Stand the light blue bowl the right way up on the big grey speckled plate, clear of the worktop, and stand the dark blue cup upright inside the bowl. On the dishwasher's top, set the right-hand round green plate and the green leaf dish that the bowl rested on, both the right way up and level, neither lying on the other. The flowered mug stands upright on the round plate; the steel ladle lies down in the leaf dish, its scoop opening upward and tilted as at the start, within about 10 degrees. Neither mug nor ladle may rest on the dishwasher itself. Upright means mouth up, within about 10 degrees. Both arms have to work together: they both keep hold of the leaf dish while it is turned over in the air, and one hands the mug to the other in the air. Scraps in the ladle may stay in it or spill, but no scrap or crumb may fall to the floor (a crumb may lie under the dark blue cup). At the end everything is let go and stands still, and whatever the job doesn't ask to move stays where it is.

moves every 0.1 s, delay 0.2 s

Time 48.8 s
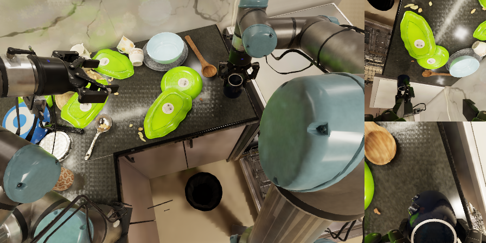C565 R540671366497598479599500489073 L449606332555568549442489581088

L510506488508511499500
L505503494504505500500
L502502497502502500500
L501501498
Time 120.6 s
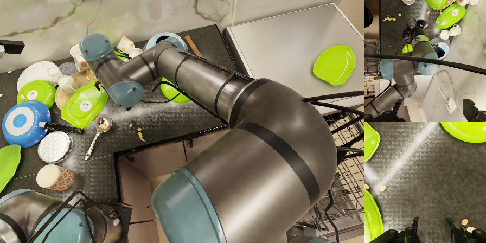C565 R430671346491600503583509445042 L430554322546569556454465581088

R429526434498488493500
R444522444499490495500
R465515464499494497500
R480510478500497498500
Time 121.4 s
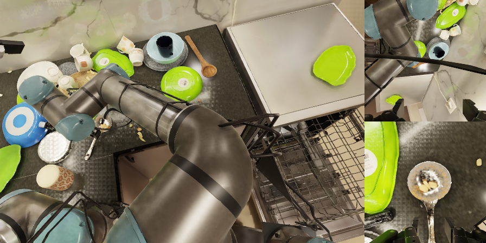C565 R403680322499600500591501459042 L430554322546569556454465581088

R500502499
hold
hold
hold
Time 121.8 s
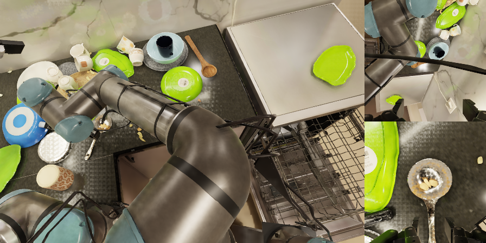C565 R402681321500600500591500459042 L430554322546569556454465581088

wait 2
R500510500500499500500
R500528500500497500500
R500538500500496500500
R501534500500496500500
R501525500500497500500
R501514500
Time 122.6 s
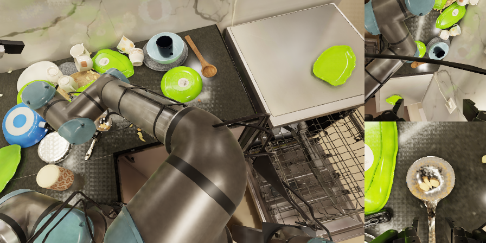C565 R402685321500600500592500460042 L430554322546569556454465581088

R500507500
R500504500
hold
hold
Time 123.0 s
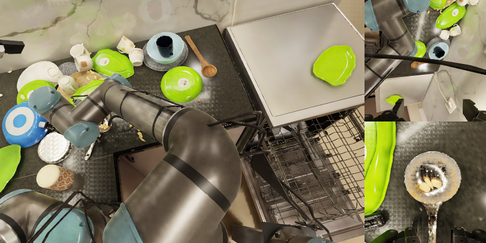C565 R402690321500600500593500462042 L430554322546569556454465581088

hold
hold
hold
R500498500500500500460
R500498500500500500460
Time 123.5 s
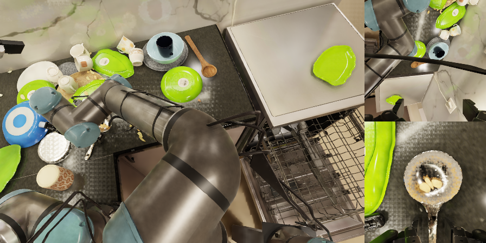C565 R402691321500600500593500462042 L430554322546569556454465581088

R500498500500500500460
R500498500
R500498500500500500467
R500498500500500500481
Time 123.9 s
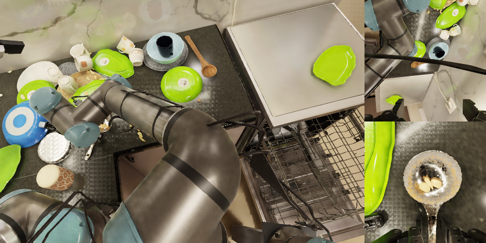C565 R402691321500600500593500462027 L430554322546569556454465581088

R499495501500500500488
R499493501500500500488
R499488501500500500488
R500483500
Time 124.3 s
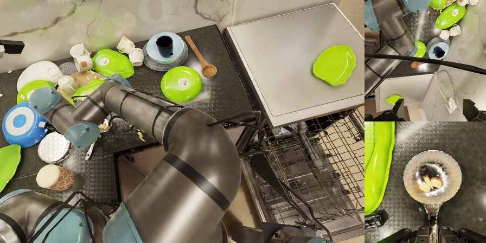C565 R402690321500600500593500462012 L430554322546569556454465581088

R500480500
R500477500
R500482500
R500488500
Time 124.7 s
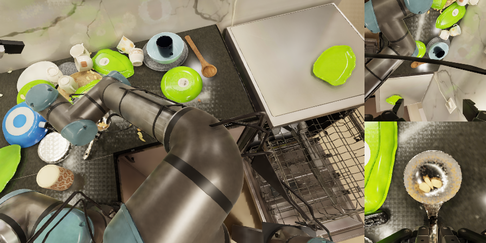C565 R402687321500600500593500462012 L430554322546569556454465581088

R500493500
R500497500
hold
hold
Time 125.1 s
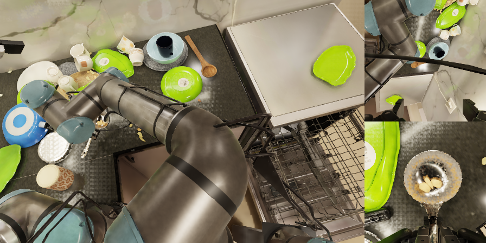C565 R402683321500600500593500462012 L430554322546569556454465581088

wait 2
R508499509
R531496532500503499490
R566491563500505497490
R610486595499508495490
R599487583499507495490
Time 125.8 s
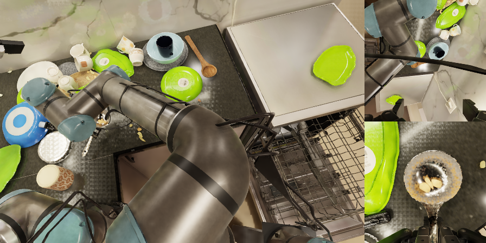C565 R405682324500600500592500462012 L430554322546569556454465581088

R634484596498509494490
R604488570498507495490
R640485580497510494490
R609488558498507495490
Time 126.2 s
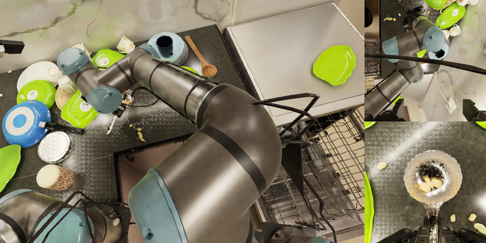C565 R429679345504600499590496456012 L430554322546569556454465581088

R646485565497510494490
R614489547497507496490
R646486548496509495490
R613490533497507496490
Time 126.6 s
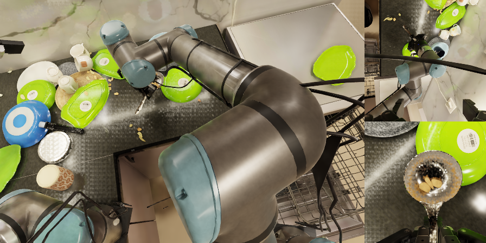C565 R459675362509600497586491450012 L430554322546569556454465581088

R637487531496508496490
R603491520497506497490
R617490516496507497490
R614490510495507497490
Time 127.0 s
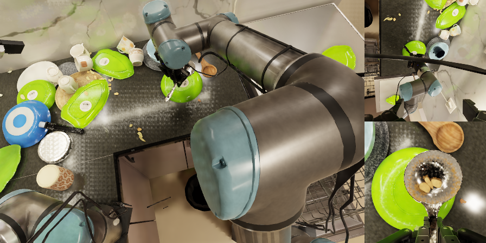C565 R489672372512599494582487444012 L430554322546569556454465581088

R600492506496507498490
R573494502497505498490
R545497500498503499490
R524499499
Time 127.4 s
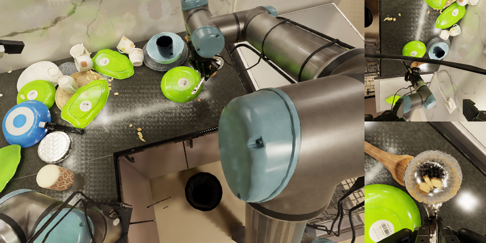C565 R515669376513599490578483440012 L430554322546569556454465581088

R512500499
R505501499
R503501499
hold
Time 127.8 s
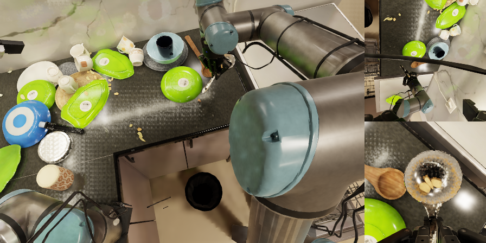C565 R524669376514598488577482439012 L430554322546569556454465581088

hold
hold
hold
hold
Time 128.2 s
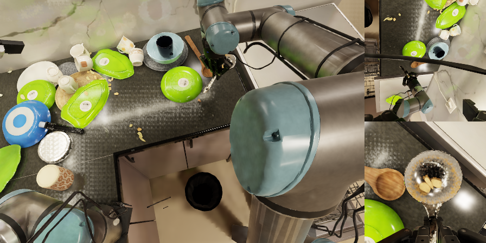C565 R524669376514598488577482439012 L430554322546569556454465581088

R507501506
R530503522500501502490
R567507544501501504490
R613512566501502506490
R601511558501502505490
R638514566503503506490
R608511548502502505490
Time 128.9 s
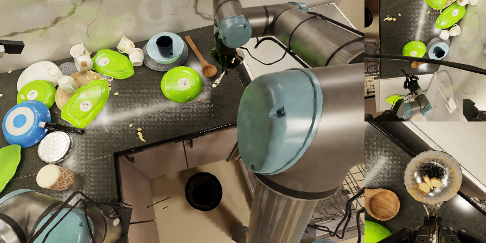C565 R538670384511599488577484438012 L430554322546569556454465581088

R648515552504502506490
R617512537503502505490
R659516537504502505490
R624513526504502504490
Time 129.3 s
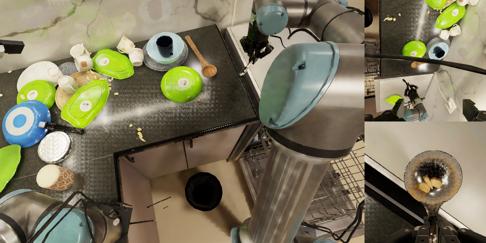C565 R567673398507599490576489437012 L430554322546569556454465581088

R662517521505502504490
R625514513504502503490
R655517504505502503490
R618513500504501502490
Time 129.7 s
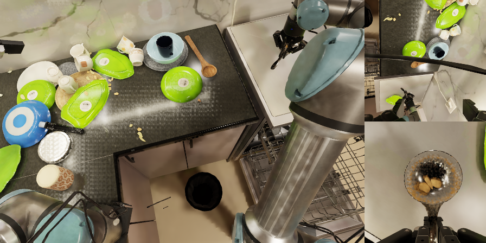C565 R601676405503600493576493435012 L430554322546569556454465581088

R636515492505501502490
R602512492504501501490
R606512487504501501490
R588511487503501501490
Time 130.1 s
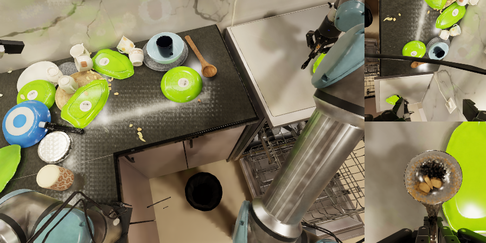C565 R633679406501600497575497434012 L430554322546569556454465581088

R565508490
R542506493
R523504496
R511503498
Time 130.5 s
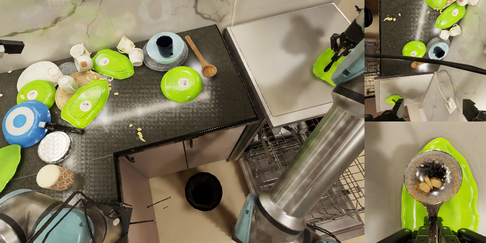C565 R654681403500600499575500433012 L430554322546569556454465581088

R505502499
R502502500
hold
hold
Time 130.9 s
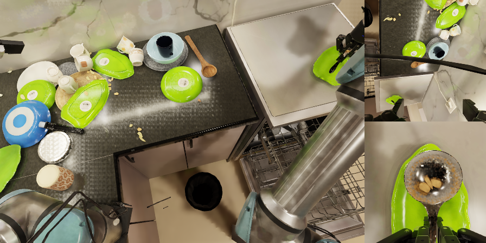C565 R658682402500600500574500433012 L430554322546569556454465581088

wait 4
R500508500
R500523500
R500531500
R499528500
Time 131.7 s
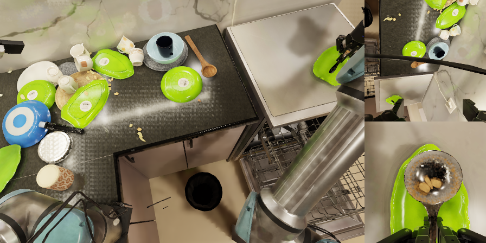C565 R659683402500600500574500433012 L430554322546569556454465581088

R499521500
R499512500
R499507500
R500504499
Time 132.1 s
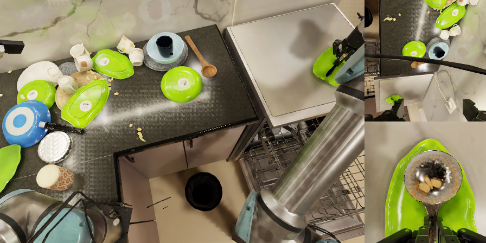C565 R659689402500600500574500433012 L430554322546569556454465581088

R500502499
hold
hold
hold
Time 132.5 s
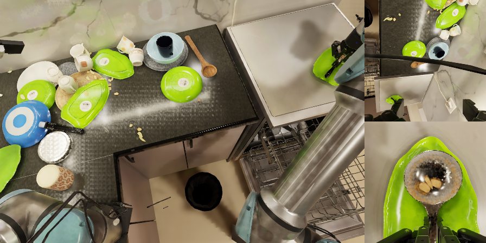C565 R658690402500600500574500433012 L430554322546569556454465581088

hold
R500498500500500500540
R500498500500500500540
R500498500500500500540
R500498500500500500540
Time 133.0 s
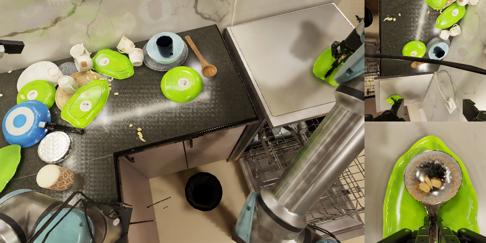C565 R658691402499600500574500433012 L430554322546569556454465581088

R501492501500500500540
R501486501500500499540
R501480501500500499540
R501480501500500499536
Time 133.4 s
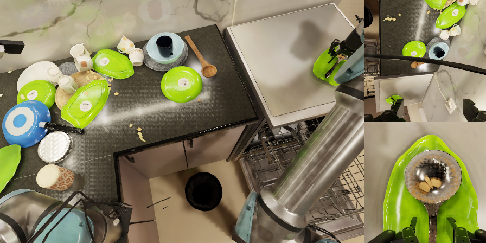C565 R658690402499600499574500433049 L430554322546569556454465581088

R500484501500500500533
R499489501501500500522
R499494501501500500508
R499497501
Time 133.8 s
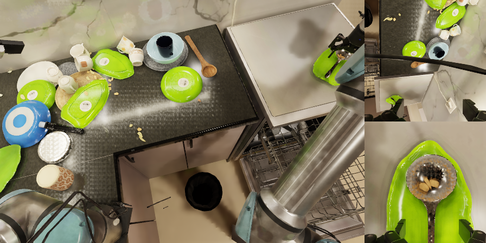C565 R659686402500600499574500433084 L430554322546569556454465581088

hold
hold
hold
R492500503
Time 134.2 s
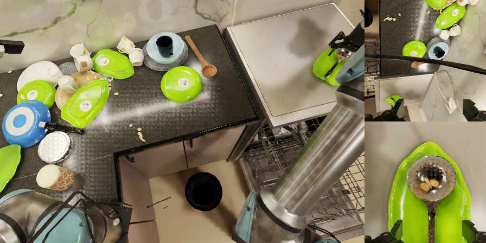C565 R658685402500600500574500433087 L430554322546569556454465581088

R470499512499500498500
R436498524499500495500
R395497536500500491500
R352495543501500488500
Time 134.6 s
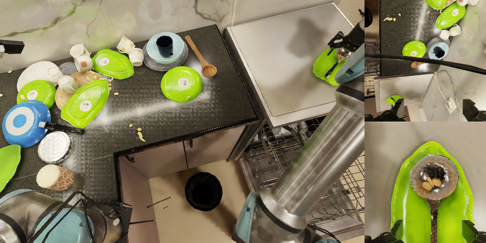C565 R656685403500600500574500433087 L430554322546569556454465581088

R374495535501500490500
R346493533503500488500
R384495522503500491500
R352492518506500489500
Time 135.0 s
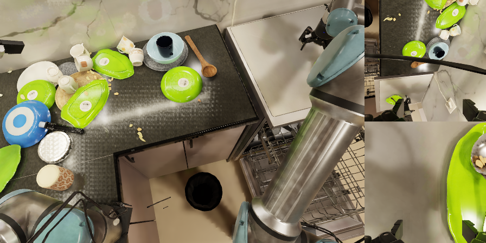C565 R628684412508600500574494433087 L430554322546569556454465581088

R385494511505500492500
R350491505508500490500
R383493501506500492500
R350490492510501491500
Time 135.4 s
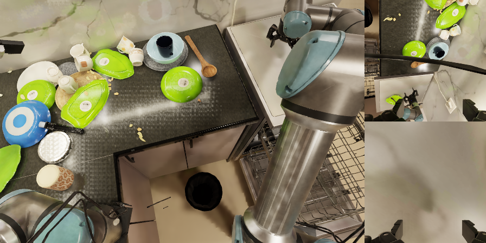C565 R596682417516599504574491433087 L430554322546569556454465581088

R385492491508501493500
R356490480511501493500
R390492483509500495500
R368490471511500495500
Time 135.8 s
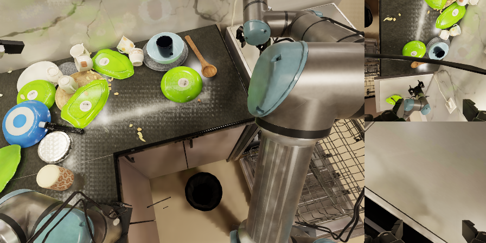C565 R564680417523597511573490432087 L430554322546569556454465581088

R400492476509500496500
R385490466511500496500
R382489459512500497500
R406491466510500498500
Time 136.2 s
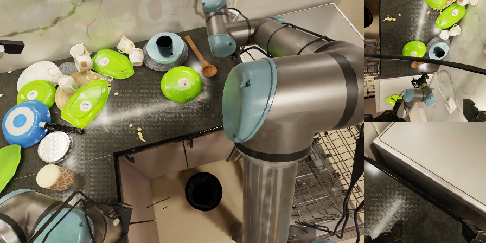C565 R535678411527594518572493431087 L430554322546569556454465581088

R413491464510500499500
R434493471508500499500
R455495479506500499500
R472497487503500499500
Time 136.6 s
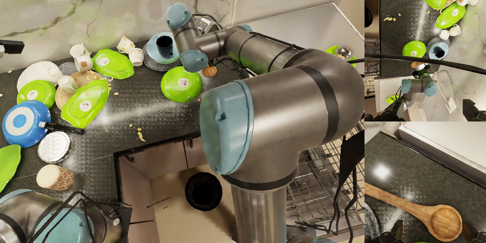C565 R511676403529592527572498431087 L430554322546569556454465581088

R485498493
R493499497
R497499498
hold
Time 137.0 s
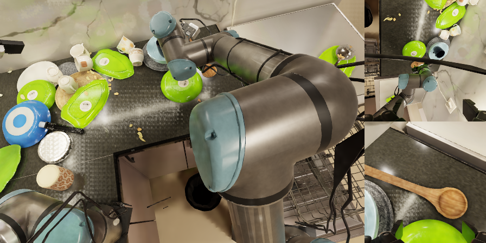C565 R502675399529591530572500431087 L430554322546569556454465581088

hold
hold
hold
hold
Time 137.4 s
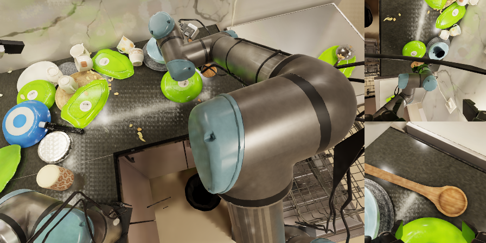C565 R502675398530591530572499431087 L430554322546569556454465581088

hold
R501506502
R502512503
R503518504
R504524505
R505526505
R506527504
R506528504
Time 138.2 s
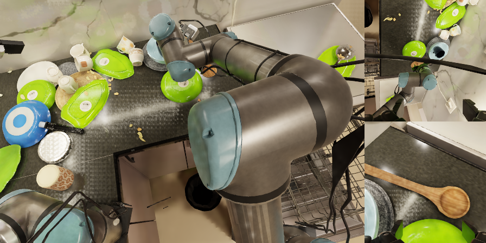C565 R502677399530591530572500431087 L430554322546569556454465581088

R506528505
R505523504
R504523503
R503523502500499500500
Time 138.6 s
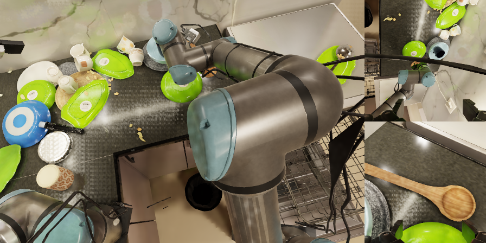C565 R503683401530591530572500431087 L430554322546569556454465581088

R502524502500498500500
R496520498500496500500
R491515494500495500500
R486511490499494500500
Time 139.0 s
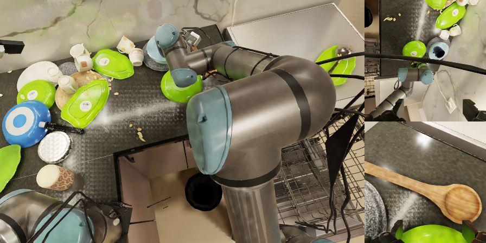C565 R504687402529590531573500431087 L430554322546569556454465581088

R483508487499493500500
R481506486499491500500
R480504485499489500500
R478502486500488501500
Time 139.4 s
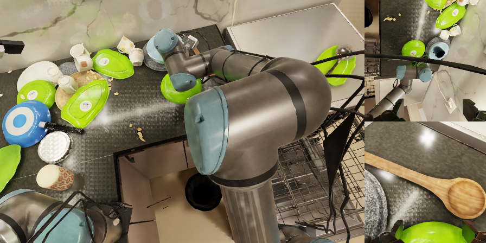C565 R501690400528590532576500435087 L430554322546569556454465581088

R483502488500490500500
R482502489500489500500
R482502488500487500500
R481501487500485500500
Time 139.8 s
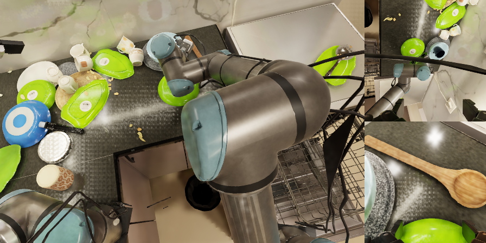C565 R497690397525591534581500441088 L430554322546569556454465581088

R480501487500484500500
R480501486500484500500
R480501485500484500500
R480502483499484500500
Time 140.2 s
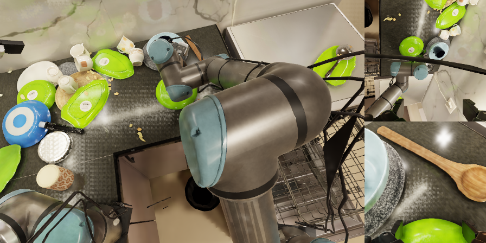C565 R492690394521591537587500451088 L430554322546569556454465581088

R481502483499484500500
R481502482499484500500
R482502481500485500500
R483501480500485500500
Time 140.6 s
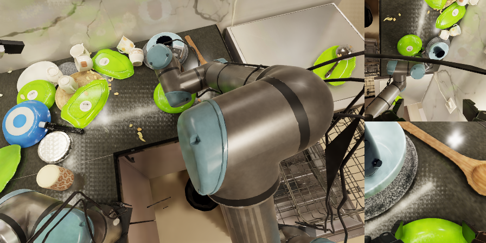C565 R488690391516591539593500463088 L430554322546569556454465581088

R484501480500485500500
R485501479500486500500
R486501478500486500500
R486501478500487500500
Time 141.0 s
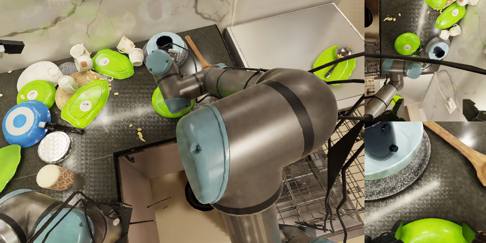C565 R484690386511591541597500475088 L430554322546569556454465581088

R487502478500487500500
R488502477499488500500
R489502476499488500500
R490502476499488500500
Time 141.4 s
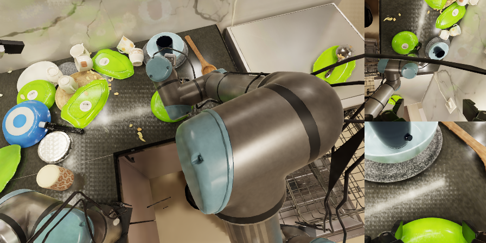C565 R480690382507590542599500485088 L430554322546569556454465581088

R490502476500489500500
R491501475500489500500
R492501475500490500500
R493501475500490500500
